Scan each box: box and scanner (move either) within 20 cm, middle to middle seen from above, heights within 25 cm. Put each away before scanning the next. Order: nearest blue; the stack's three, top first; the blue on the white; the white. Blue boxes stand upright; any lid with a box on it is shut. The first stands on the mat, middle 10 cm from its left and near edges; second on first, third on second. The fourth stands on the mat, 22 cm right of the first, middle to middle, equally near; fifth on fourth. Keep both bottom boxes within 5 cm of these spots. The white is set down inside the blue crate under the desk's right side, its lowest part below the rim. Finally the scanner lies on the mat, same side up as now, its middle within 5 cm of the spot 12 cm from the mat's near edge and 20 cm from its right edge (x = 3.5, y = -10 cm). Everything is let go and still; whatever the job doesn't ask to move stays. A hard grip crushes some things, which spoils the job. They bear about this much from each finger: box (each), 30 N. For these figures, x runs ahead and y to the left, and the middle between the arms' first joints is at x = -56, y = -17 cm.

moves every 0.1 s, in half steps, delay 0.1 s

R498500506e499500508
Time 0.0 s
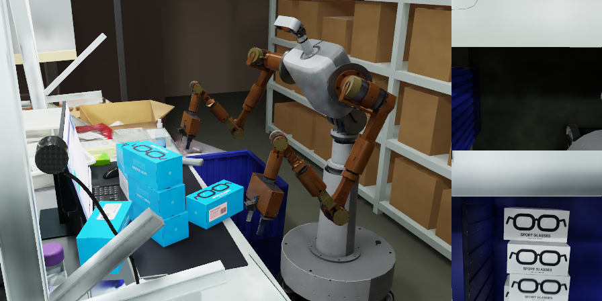C520 R450693798475596490468501595084e517686832 L523689585472596491467499594084e595685600

R492500529502502501500e498496529
R482494555504504506500e494490557
R474488578507504509500e490482588
R467480597511502510500e487472612
R463466610512502513500e485456631
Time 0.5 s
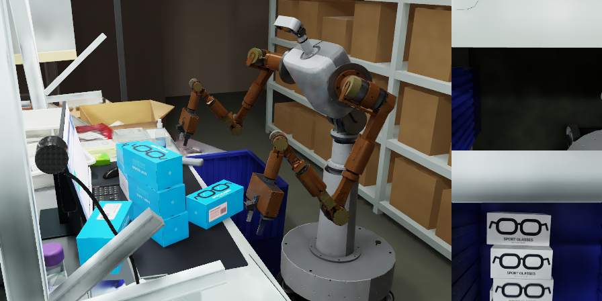C520 R446691810470595494468495595084e515682845 L523689585472596491467499594084e595685600

R462452618514500515500e487440644
R464438619515498516500e488420653
R466424611515494516500e486398657
R470412600516490514500e483374653
R477402583519488513500e481354642
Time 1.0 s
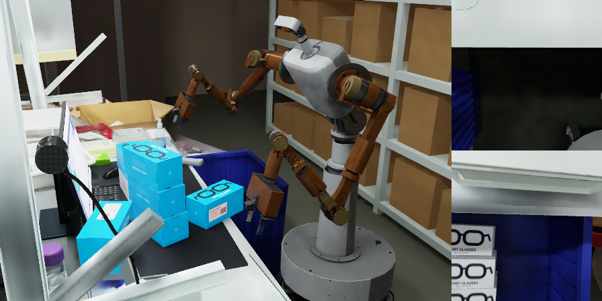C520 R436675838456590504466479592084e511662882 L523689585472596491467499594084e595685600

R482394562519484511500e477336623
R489394536518480509500e474320603
R496398511518478504500e471310581
R506408489517478500500e464308553
R514418473517478495500e463312527
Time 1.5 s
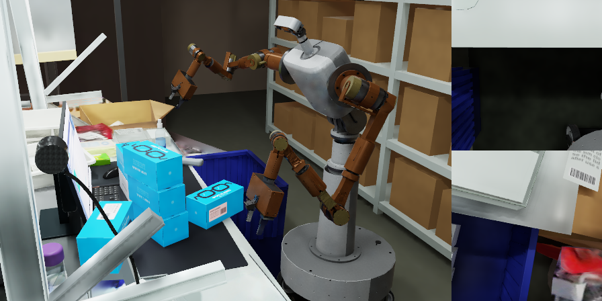C520 R433649847448585509453463580084e504618909 L523689585472596491467499594084e595685600

R521432459517476493500e461320503
R526446450516478491500e461334484
R532460448515482488500e462352469
R535478449513484488500e465372460
R533480455510486489500e472394460
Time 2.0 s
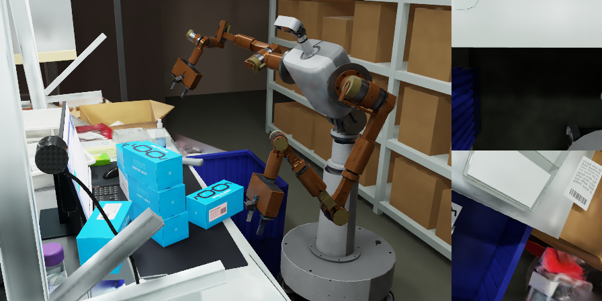C520 R439634835452587510435458563084e494576908 L523689585472596491467499594084e595685600

R529486461508488490500e476418460
R523494472506492494500e482444468
R512496483503498497500e488468479
R505498493e493488489
hold
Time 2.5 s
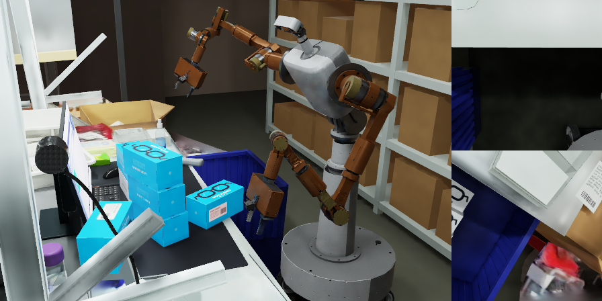C520 R445632827457590511428458556084e489559901 L523689585472596491467499594084e595685600

hold
hold
hold
R498498499e497498497
R493494495502502501500e493492491
R488492492503504503500e483486481
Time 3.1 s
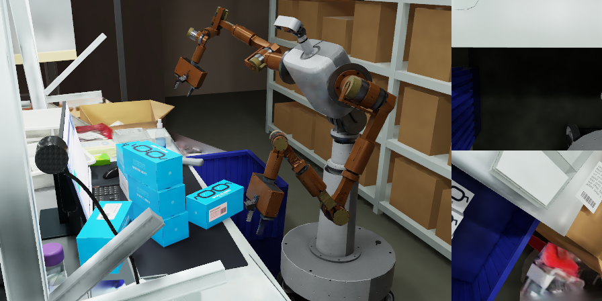C520 R445632827457590511428458556084e488558900 L523689585472596491467499594084e595685600

R482490485502506507500e478482473
R476488477502508507500e470480464
R473488469502510507500e459480454
R472492458501510509500e453484443
R473498446500510511500e445488434
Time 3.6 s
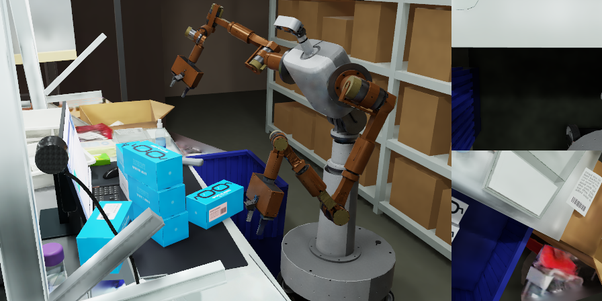C520 R440629820452587515435454560084e481554891 L523689585472596491467499594084e595685600

R473506433497510509500e440496425
R477514422495510507500e435510419
R482524413492510506500e432524412
R490538403488510504500e432538410
R497550397487512502500e434554406
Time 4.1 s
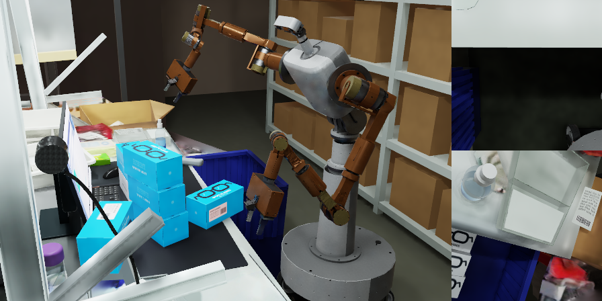C520 R434631800447583515446453570084e465557871 L523689585472596491467499594084e595685600

R506562394484512498500e438570406
R516572395481514495500e445586410
R524578398479516493500e454600415
R533584403479520488500e464610421
R540586412479522486500e475616427
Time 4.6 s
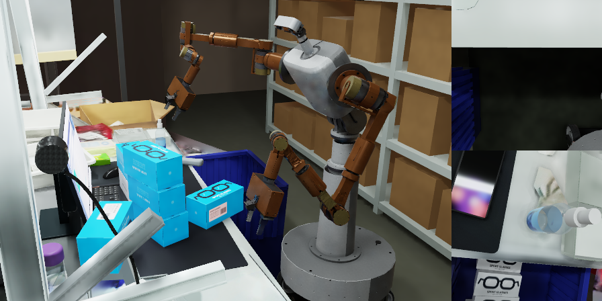C520 R437648772451587507456468584084e451577848 L523689585472596491467499594084e595685600

R543586422480524484500e486618438
R546584431480526484500e497618448
R546580444480526484500e506614460
R544574454485526484500e513606469
R538566465486526485500e518594473
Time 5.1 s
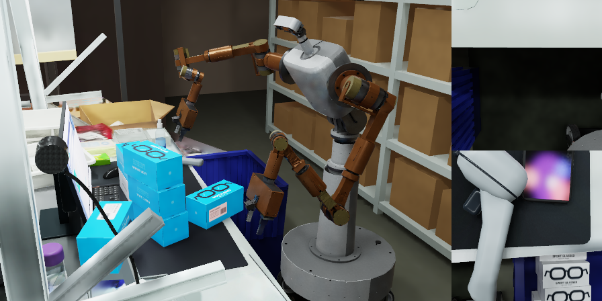C520 R447668753464593500475490596084e449606834 L523689585472596491467499594084e595685600

R535556472490522486500e519580481
R528544482493518489500e517564487
R519532488494514492500e515546493
R513520494496508494500e510528497
R505508498e504510499
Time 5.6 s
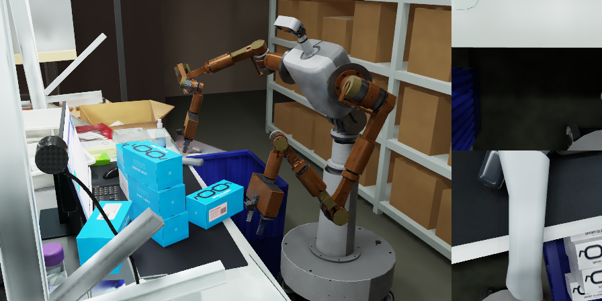C520 R454680748473596498492500600084e453623830 L523689585472596491467499594084e595685600

hold
hold
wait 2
R497512501500500500495
R494524500500500500495
R494528500500500500490
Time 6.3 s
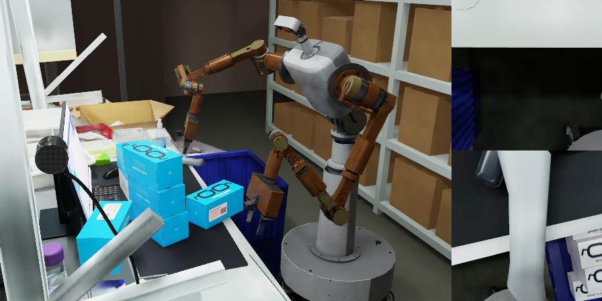C520 R454681748473596498493501600081e454625830 L523689585472596491467499594084e595685600

R494528500502500501490
R493528502502500501490
R494528500500500500490
R494528500501500498494
R494524500e499498504
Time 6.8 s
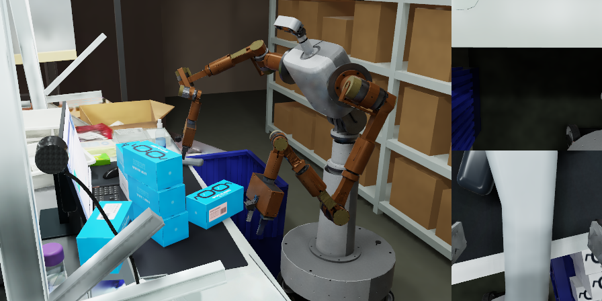C520 R452689748473596498494500600064e455628831 L523689585472596491467499594084e595685600

R494524500e499496504
R493526502
R496522501
R496516499
R496516501
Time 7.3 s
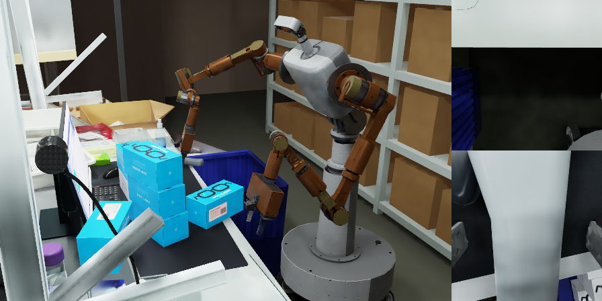C520 R451694748474596499494500600063e455629831 L523689585472596491467499594084e595685600

R497510501500500500495
R500502500500500500495
R500500500500500500490
R500500500500498500490
R500500500500498500490
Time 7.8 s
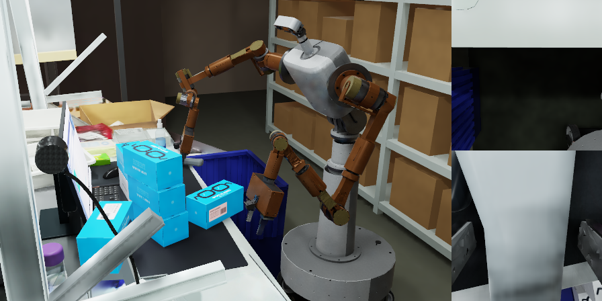C520 R450696748474596499494500600052e456629832 L523689585472596491467499594084e595685600

R498500499500500500490
R500500500500500500490
R500500500500500500490
R500500500500500500490
R500500500500500500490
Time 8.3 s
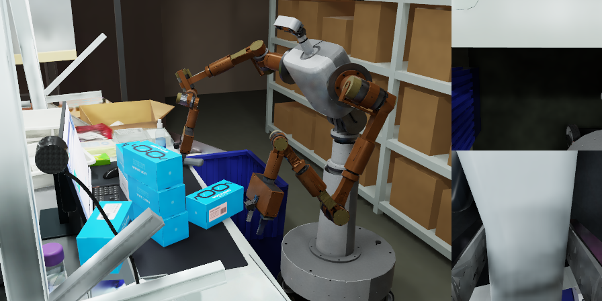C520 R450696747474596498494500600035e456629832 L523689585472596491467499594084e595685600

R500500500500500500490
R500500500500500500495
R500500500500500500495
R500492500500500500495
R500484500500500500505
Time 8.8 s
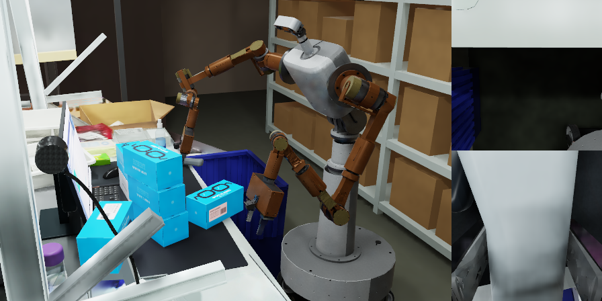C520 R450696748474596498494500600034e455629832 L523689585472596491467499594084e595685600

R498478499
R500474500
R500470500
R498470499
R498470499
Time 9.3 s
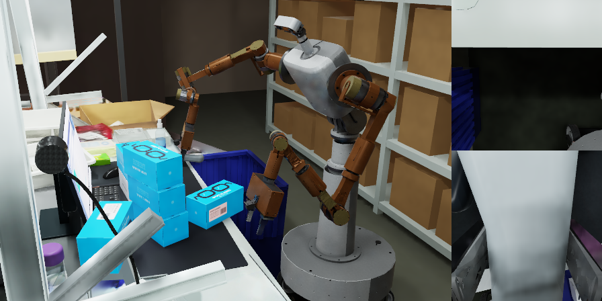C520 R451691748474597499493500600034e454627831 L523689585472596491467499594084e595685600

R498470499
R501470498
R501472498
R498486499e494482500
Re496486501
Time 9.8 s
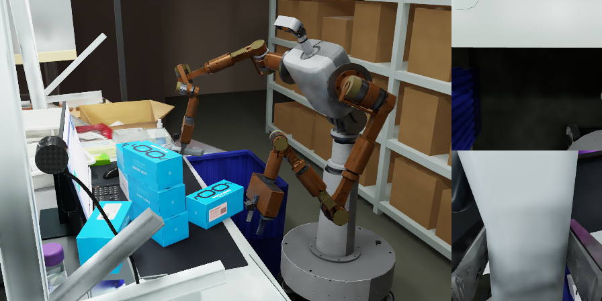C520 R451684747474597499493500600034e453623830 L523689585472596491467499594084e595685600

hold
hold
hold
hold
R502500488e500500489
R507506456499496497500e499500461
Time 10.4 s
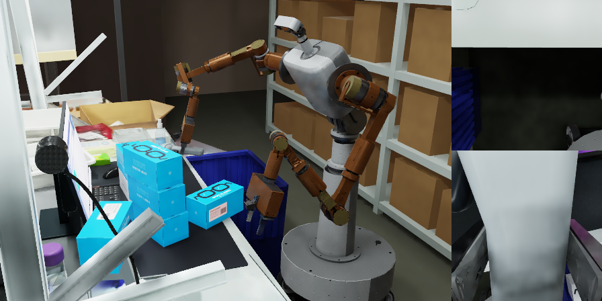C520 R451684748474597499493499600034e453622828 L523689585472596491467499594084e595685600

R514510414498492493500e499500425
R523512377496488492500e503496391
R533510348496486492500e510486365
R542504335500484494500e519476345
R549498328501482498500e533466338
